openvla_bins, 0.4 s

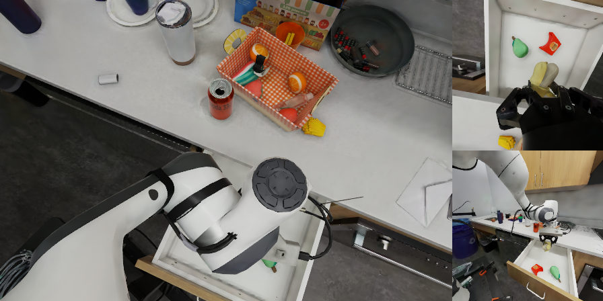R 73 144 640, 2 31 95, -98 -19 8, 54. Camera 671, 0 -29 -96

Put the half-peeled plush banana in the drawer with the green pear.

128 141 163 127 128 134 48
